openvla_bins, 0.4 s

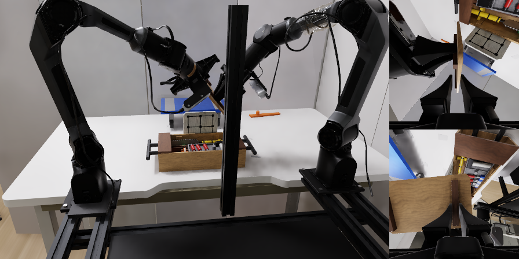R 72 -105 907, -62 70 36, 22 60 -77, 14. L 26 -146 895, 36 13 92, -79 57 23, 17. Camera 475, 0 -92 -40

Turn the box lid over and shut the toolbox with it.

128 128 128 128 128 128 0 124 127 118 128 128 128 44
